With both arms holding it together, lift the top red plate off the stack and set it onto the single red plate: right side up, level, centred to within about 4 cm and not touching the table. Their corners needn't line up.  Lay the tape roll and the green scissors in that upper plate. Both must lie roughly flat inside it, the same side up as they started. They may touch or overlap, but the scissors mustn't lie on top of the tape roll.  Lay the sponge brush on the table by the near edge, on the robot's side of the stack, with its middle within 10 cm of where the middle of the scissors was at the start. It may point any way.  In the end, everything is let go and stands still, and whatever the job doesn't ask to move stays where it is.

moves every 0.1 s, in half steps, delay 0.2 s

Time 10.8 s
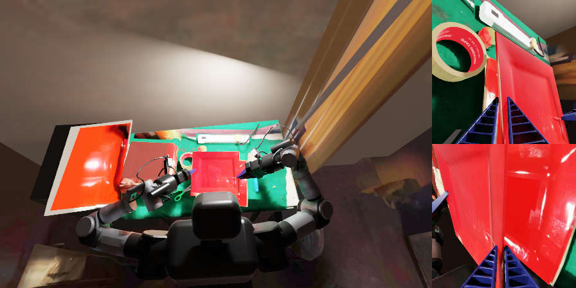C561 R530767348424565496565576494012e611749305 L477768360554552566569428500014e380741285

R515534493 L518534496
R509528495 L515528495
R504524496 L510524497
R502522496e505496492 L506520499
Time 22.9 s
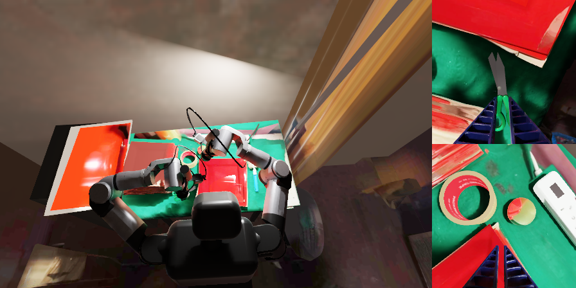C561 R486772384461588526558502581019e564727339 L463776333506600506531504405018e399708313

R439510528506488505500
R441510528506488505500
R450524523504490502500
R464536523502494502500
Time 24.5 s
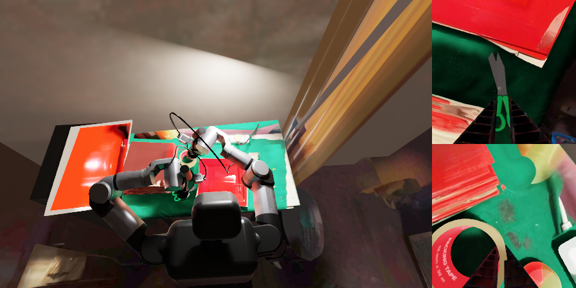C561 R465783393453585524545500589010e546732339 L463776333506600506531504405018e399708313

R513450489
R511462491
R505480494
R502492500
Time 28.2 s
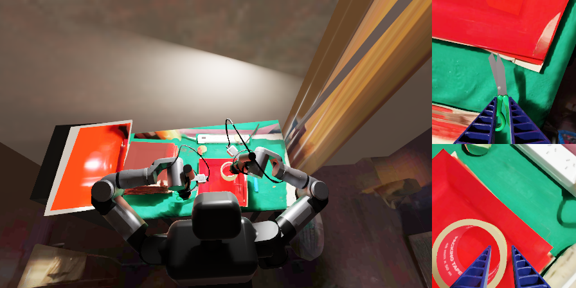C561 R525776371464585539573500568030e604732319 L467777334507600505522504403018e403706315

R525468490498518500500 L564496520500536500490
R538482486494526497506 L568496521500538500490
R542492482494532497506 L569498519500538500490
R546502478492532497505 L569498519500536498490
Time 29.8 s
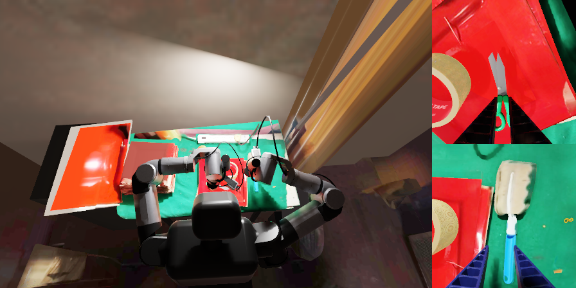C561 R552775359496592539600502507036e611719309 L505781344509600499448504415018e438712331

R513506493498508498500 L504514498498502500490e504498500
R511506493498506500500 L504514500
R511506495498506500500 L502510502
R507506495498506500500 L502508502500502500490
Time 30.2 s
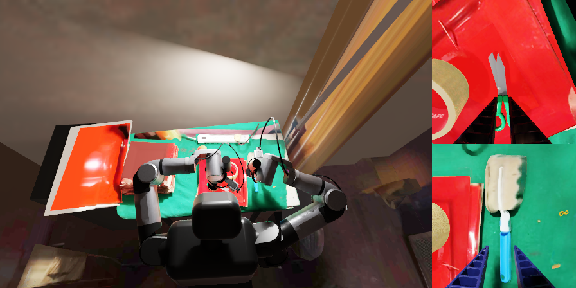C561 R554776358498592538600502501036e612717307 L506784343510600498446504416018e438713331

R504504496 L502504500
R502502498
hold
hold
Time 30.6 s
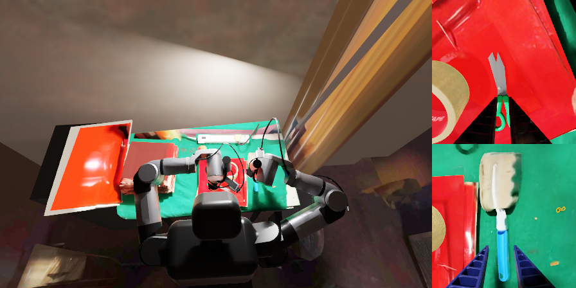C561 R556777357499593538600502497036e613717306 L506784344509600498445504416018e439713332

hold
R502516500 L500502500500500500514
R502528504 L500502500500500500514
R500538504 L500482500500500500512
R500540504498500498500 L500462500
R500536504 L498440504
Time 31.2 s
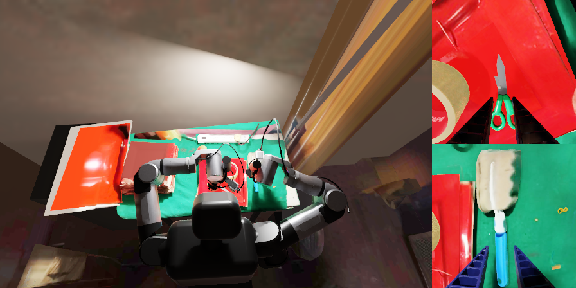C561 R556780358499593538600502497036e613718307 L506784344509600498445503416029e439713331

R499532506 L493430505502498498500
R499524506 L483430508501494494500
R500518502 L473432511501492492500
R500512502 L477452510501494494500
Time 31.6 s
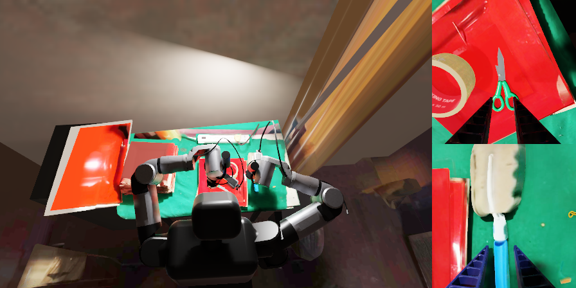C561 R556787359500593537600500498036e612721308 L505773344510599498446504416030e437708330

R500506502500502502464 L473458509501494490500
R500502500500502502464 L459454512501490488500
R502500500500500500477 L456456514501490488500
R502500500500500500485 L457460510499492488500
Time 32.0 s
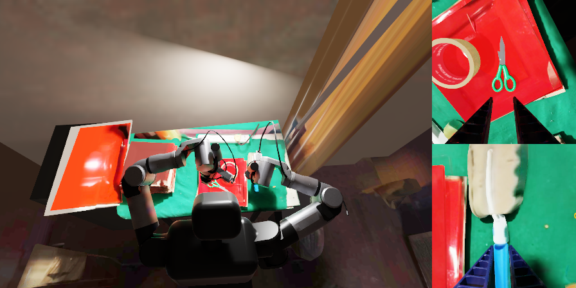C561 R556789360500593537600501497020e612722308 L499762346516599499452507413030e429705327

R500500500500500500485 L451458511499490486500
R500500500500500500485 L452460514501490488500e443484468
R500488500 L453460512501490488500e449484467
R500478498 L450456513501488486500
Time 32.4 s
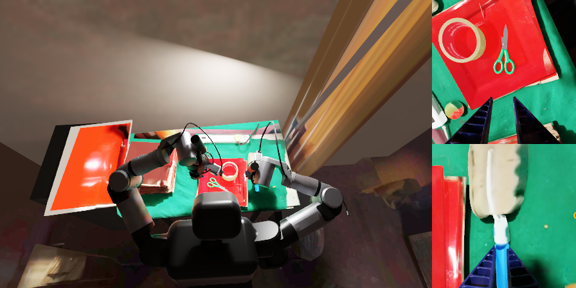C561 R556789360500593537600501497016e612722308 L489754349526597500459511410030e417703322

R500474500 L452456514499488486500
R500460498 L444452517499486486500
R498444496 L432442520500484482500
R498450500 L434442518500484482500
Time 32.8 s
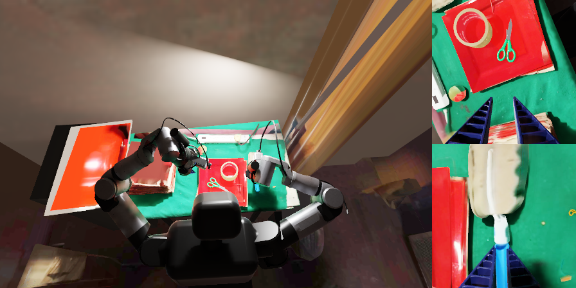C561 R556784358500593536600501497016e612720308 L478743352536593503469515406030e406701315

R500464502 L442450515500486484500
R500474500 L453458510499488486500
R500484502 L451458509499488486500
R500494502 L449454509502486484500
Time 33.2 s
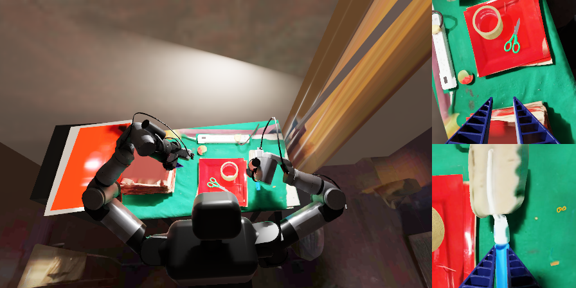C561 R555776358500593536600501497016e612717308 L466734355545589506479518404030e399701308

Re501484494 L451458507502486484500
Re501484494 L449458505500486484500
L447456505500486484500
L449456507500486484500
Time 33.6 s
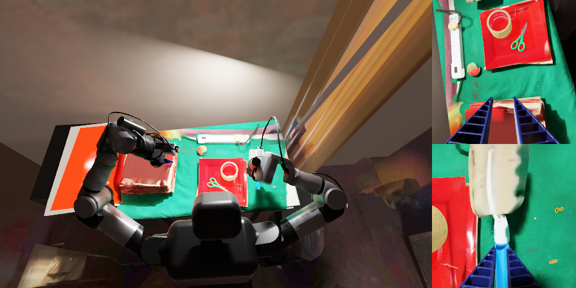C561 R555775358500593537600501497016e612715308 L456725356554584511490520402030e394700302

L457464504499488486500
L463470505499490488500
L470474503501492490500
L476478502501494492500
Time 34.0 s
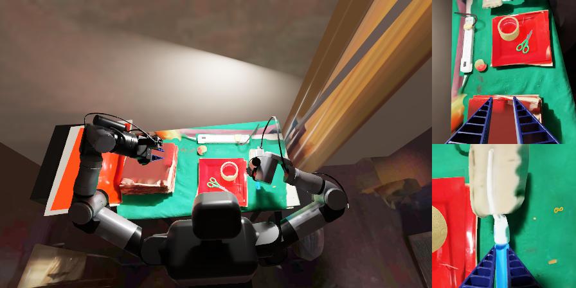C561 R555775358500593537600501497016e612715307 L447717357561578516501520402030e391700298

L484486500500496496500
L488488501500496496500
Re500488496 L488488501
Re500488496 L488488501500498496500
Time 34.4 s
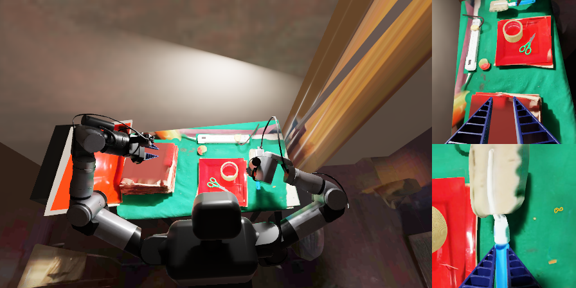C561 R555775358500593537600501497016e612714307 L443713358564575518505520402030e390700296

L492488501500498496500
L492488499
L492488499500498496500
L492490501
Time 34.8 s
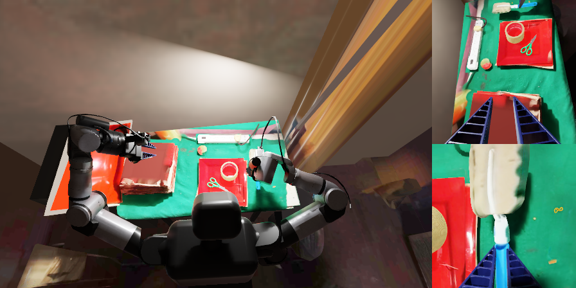C561 R555775358500593537600501497016e612713307 L440712358565573519508519402030e390700296

L494494499
hold
hold
hold
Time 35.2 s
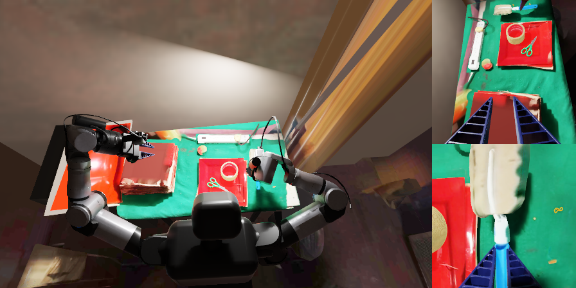C561 R555775358500593537600501497016e612713307 L439710358566572520509519402030e390700296

R486494495500492500490
R473490487500482500490
R462484482500474500490
R456480482500470500490
R448476481502464500490
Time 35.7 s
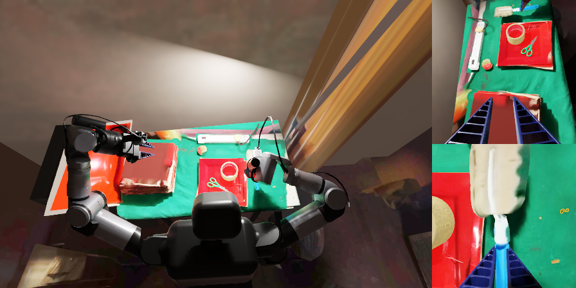C561 R552774356497593536600501506016e611713308 L439710358566572520509519402030e390700296

R444474477502462500490
R442474476502462500490
R442474476502462500490
R442474476500460500490
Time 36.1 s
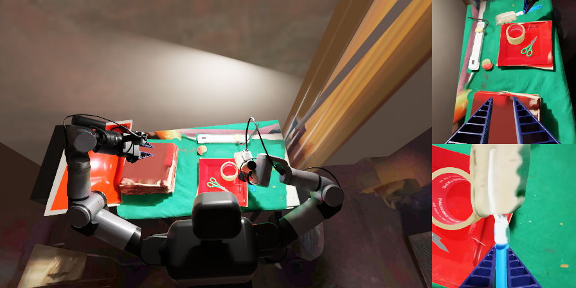C561 R541769352487593534595501531016e608713312 L439710358566572520509519402030e390700296

R442474476500460500490
R442472476502462500490e471486525
R442472476502462500490e469482525
R442476478500464500490
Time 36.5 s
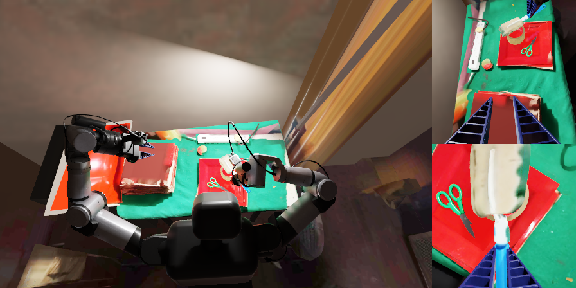C561 R529764346478593529582501557016e602712318 L439710358566572520509519402030e390700296

R442476476500462502490
R444476475500462500490
R444474477500462500490
R442476476500462500490e458482522
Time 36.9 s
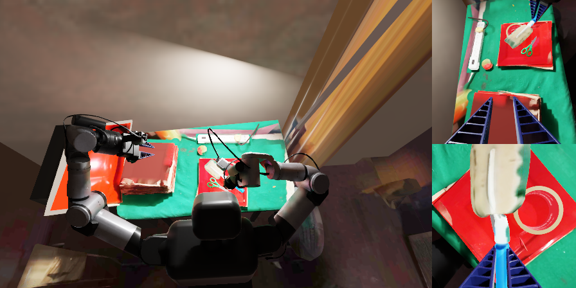C561 R517759341470593522563502578015e595710324 L439710358566572520509519402030e390700296

R442480478500464502490e458482520
R442492480500464500490
R442500478500464500490
R440510480500464500490
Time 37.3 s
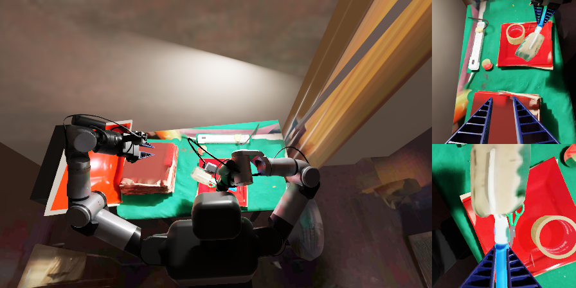C561 R505755336465593513538502592015e586708329 L439710358566572520509519402030e390700296

R439516484500466500490
R437522484500466500490e448506519
R437524484500466500490e446506517
R439526484500466500490
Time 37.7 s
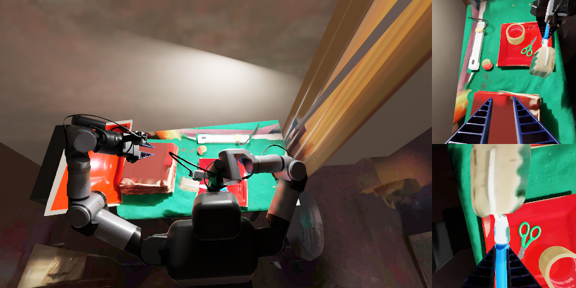C561 R492757332463593503512502599015e574710335 L439710358566572520509519402030e390700296

R439526484500466500490
R439528484500468500490
R437528484500468500490
R439528488500468500490
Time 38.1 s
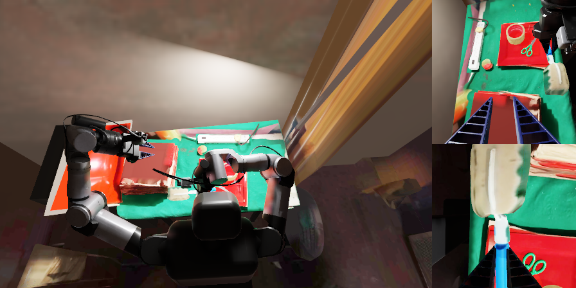C561 R479763328464593494486501599015e562713338 L439710358566572520509519402030e390700296

R442530492500472500490
R446534501498478500490
R449538507498480500490
R456544516500486500490
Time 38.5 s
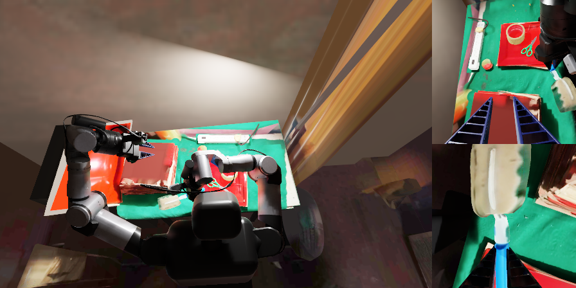C561 R467769326466593485464501593015e550717339 L439710358566572520509519402030e390700296

R464548519500492500490
R474550518500494498490
R481552514
R487546509
